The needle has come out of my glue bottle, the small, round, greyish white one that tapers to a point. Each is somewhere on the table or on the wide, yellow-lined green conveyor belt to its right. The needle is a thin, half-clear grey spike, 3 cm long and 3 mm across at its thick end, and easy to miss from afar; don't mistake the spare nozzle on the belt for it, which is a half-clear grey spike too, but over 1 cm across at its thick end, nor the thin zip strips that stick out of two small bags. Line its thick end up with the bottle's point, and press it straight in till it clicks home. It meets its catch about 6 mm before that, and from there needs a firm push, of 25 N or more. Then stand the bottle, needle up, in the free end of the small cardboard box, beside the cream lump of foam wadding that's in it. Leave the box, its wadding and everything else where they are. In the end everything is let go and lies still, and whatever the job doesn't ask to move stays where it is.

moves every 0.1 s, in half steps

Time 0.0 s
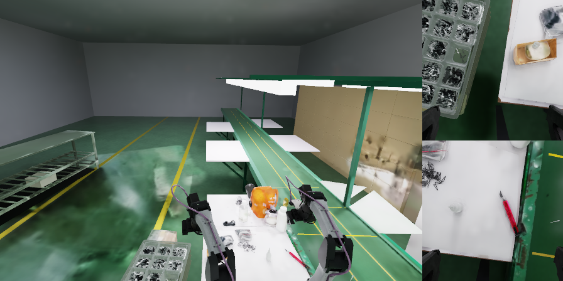C517 R614690482491589545598501517090 L479688463492588547599501515090

R523514521505520505460 L518498529518502501465
R548530543511540510460 L536496560536502501465
R581566552506562513460 L577510572547512499480
R601588555504574515470 L604510575555516496500
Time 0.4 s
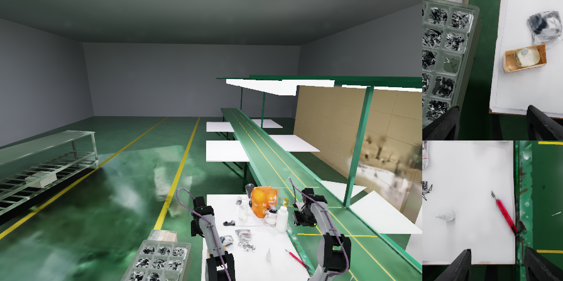C517 R622698485496590544600506497034 L488694468496584554600499509055

R612604552500580516479 L623516570555522494500
R616616549496580516494 L632518569554524491500
R615620545494580515500 L636518568554526489500
R613620540492580513500 L640516566554528488500
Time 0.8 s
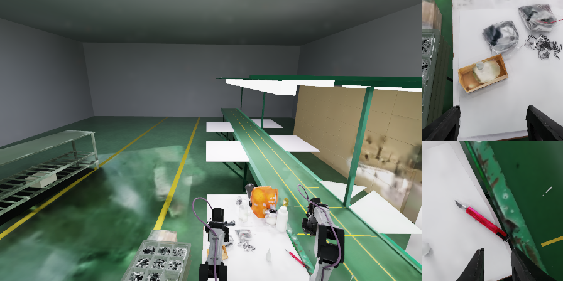C517 R639719489505594535589512456021 L512706473512574566599495488055

R612622534490580513500 L643512563555530486500
R611624528488580512500 L647504561557532484500
R608628521486580514500 L651500560557532482500
R605630515482578514500 L653504558555534480500
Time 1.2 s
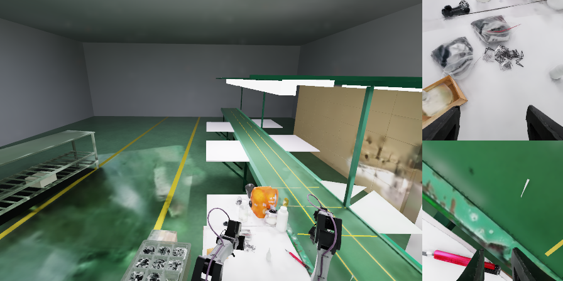C517 R654738491507597523567512426021 L533715476528563572595494469055

R595622514482568514500 L654510552553534479500
R588608519482558510500 L653508546553534479500
R562580519487532506500 L652516540549536481500
R535564513487512504500 L649522533547536484500
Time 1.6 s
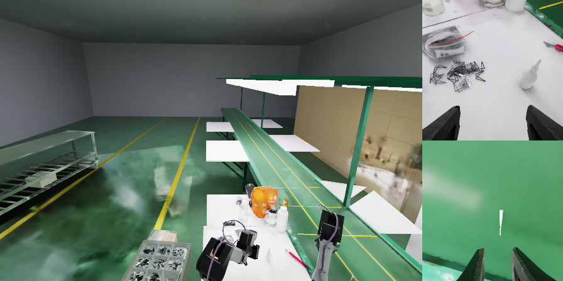C517 R668760492503600507539505408021 L559730480547552571585496447055

R513534506492500503500 L630544526534532491500
R505514505 L615566516521530497500
R504502503 L578564517506518501500
R504500503 L555552524497510504500
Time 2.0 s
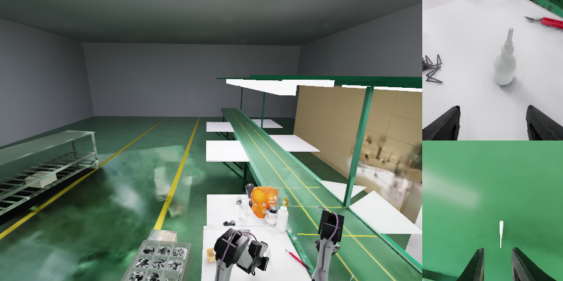C517 R668762492502600505539504408021 L573749480552555565578500437055

L537508525502506498500
L525488520507504497500
R501504496 L517486508507504497500
R497504495 L513488506505504497500
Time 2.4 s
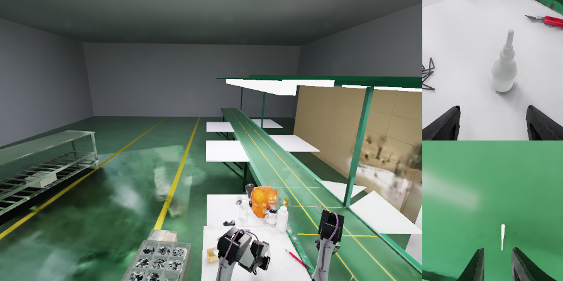C517 R669762493503600506539504408021 L575751483552556564578500437055

R497504495 L513488506505504497500
L513488506505504497500
L513488506505504497500
L512490504505504497500
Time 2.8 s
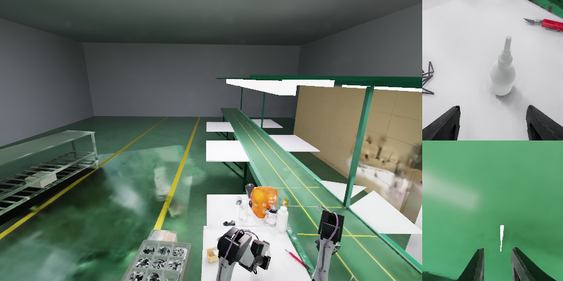C517 R669762493503600505539504408021 L576750483553555564577500436055

L508494503
L504496501
L502496502
hold
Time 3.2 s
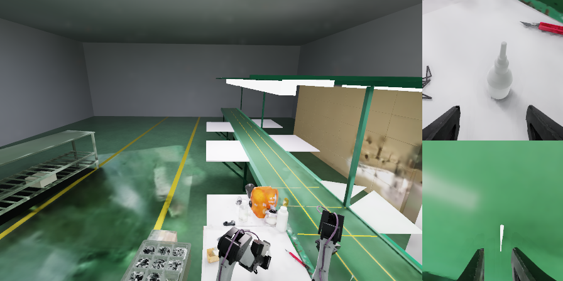C517 R669762493503600505539504408021 L577749483555553564576500435055

hold
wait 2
R502504498 L504504503
R504508499 L507506505
R506510499498502502500 L511510508
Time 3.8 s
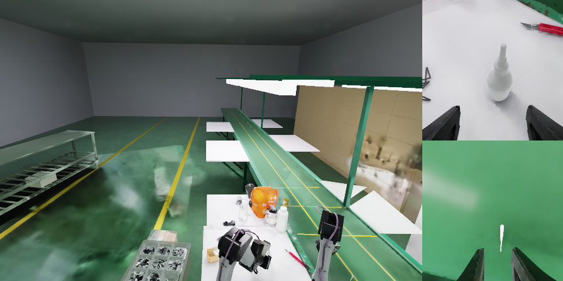C517 R669763492502600504539503408021 L577750484555553564576500435055

R508510499 L513510510
R510508501 L515510510
R516504504500504500500 L513508510500500502500
R518504505 L513508510
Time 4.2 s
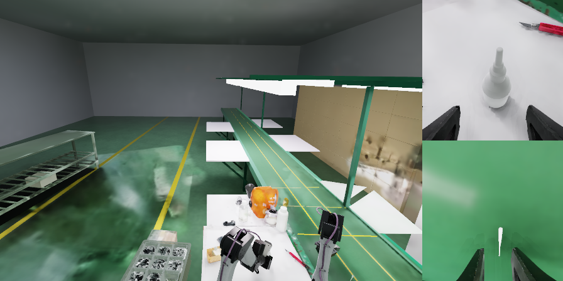C517 R669766492501600502539502408021 L580751485555553564576500435055

R520504505 L511508510
R518504503500504500500 L511512508
R520502503 L511516508
R520502505 L509514507
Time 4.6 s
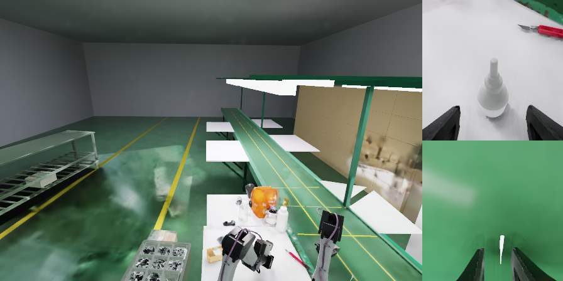C517 R669767492500600501539501408021 L582752487556553564575500434055

R518500503 L507514509498498502500
R516496504 L507514511
R514494504 L506514513
R514494504 L507516511
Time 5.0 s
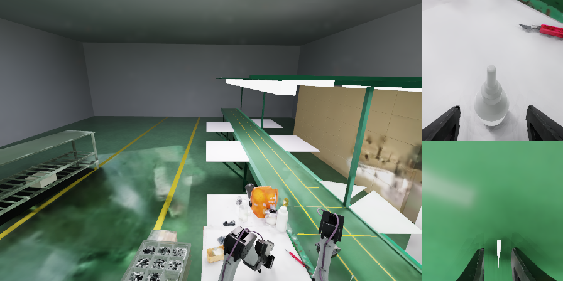C517 R670768492500600501539501408021 L583754488556554563575500434055

R514494504 L505516511497498504500
R514494504 L506514513
R512494504 L506514513
R508496503 L503516508
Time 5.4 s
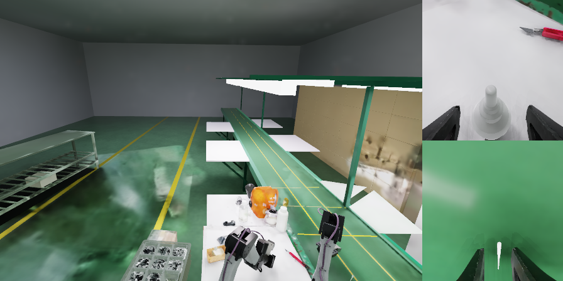C517 R671767492501600502538501408021 L585755490556553563575500434055

L498516502
L494512499
L494510499
L494510499
R500504500 L494508499
R500508500498502502500 L496508499
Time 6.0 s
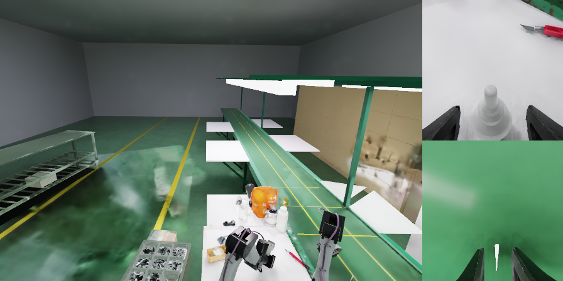C517 R672767492501600502538502407021 L586756490556554563575500434055

R500512500 L496508499
R498516500 L498506500
R498514498 L498504500
R498514498498502502500
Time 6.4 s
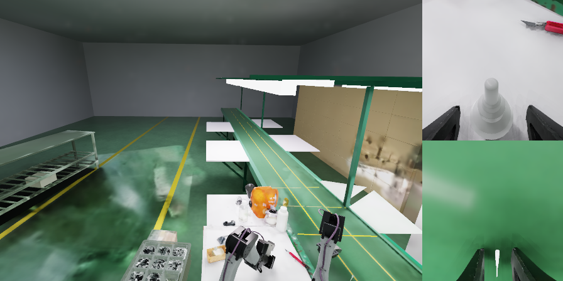C517 R672769492500600501538501407021 L585757490555555563575500434055

R498516498
R498516498496502501500
R500518500
R500500500500500500500 L500500500
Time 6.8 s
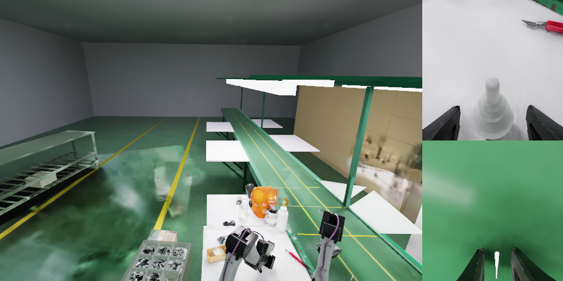C517 R672769492499600500538500407021 L585757490555555563575500434055

hold
hold
hold
R502506502500500500479 L500500500500500500460
R503512505502500498479 L500500500500500500460
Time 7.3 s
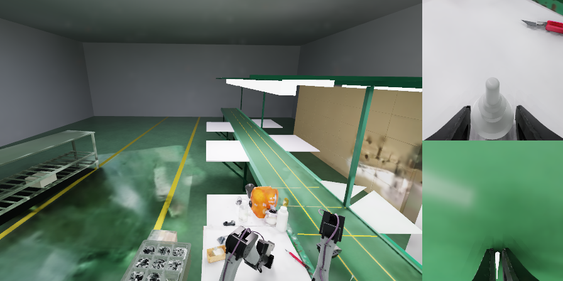C517 R672769492499600500538500407004 L585757490555555563575500434033

R498512498500500500494 L500500500500500500476
R493512491496500501500 L500500500500500500485
R490500486493500503500 L502498500500500500485
R486488482491500505500 L502496502502500498485
R487472480491500507499 L496464499509500493490
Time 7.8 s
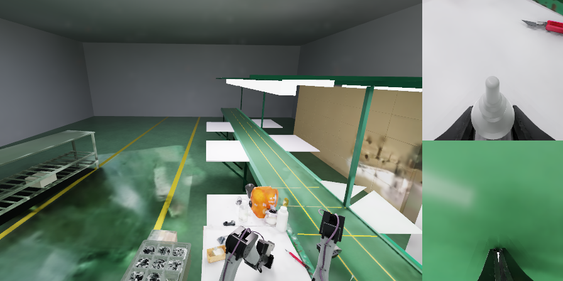C517 R671769492498600499538500407002 L585757490555555563575500434028

R485456480491500507499 L491434495516498486490
R490438486495500503499 L454430467516496484490
R495424493 L421426442519494482490
R502418502502500498499 L405442430514494486490
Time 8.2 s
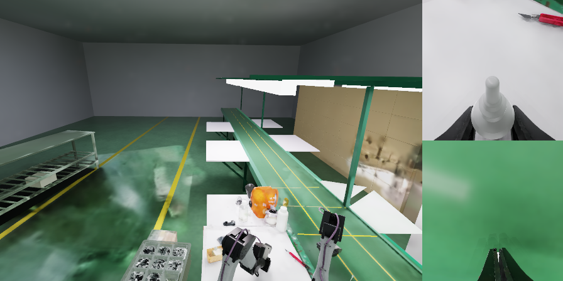C517 R670764490496600495538497407002 L577754482555553564576500435028

R507418509507500495499 L402458434510492489490
R508436511507500495499 L424482455505492495490
R507452509507500495499 L444500468500494500490
R505464507507500497499 L471496488
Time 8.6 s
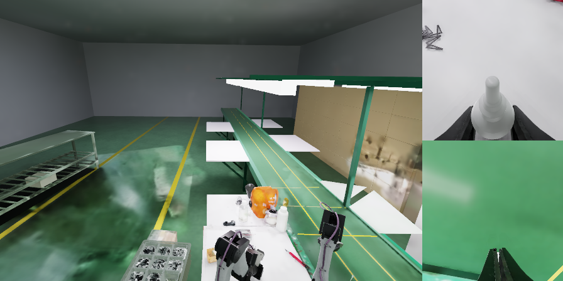C517 R672758492498600498538499407002 L565756473552555565578500437028

R502470502505500497499 L484486498
R502472502 L492478503505498495490
R500472502 L493478503505498495490
R502472502 L493478503505498495490
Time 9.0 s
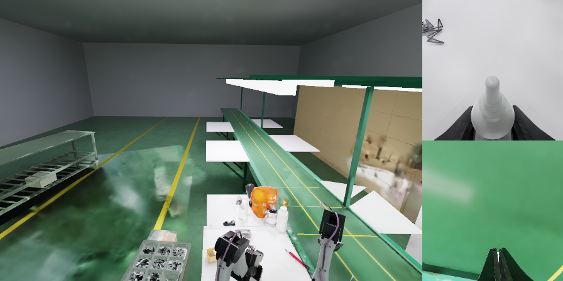C517 R672758492498600498538499407002 L564756472552556565578500437028

R502472502 L493478503505498495490
R502474502 L495480503505500495490
R502482502 L498488502
R500492500 L500494500
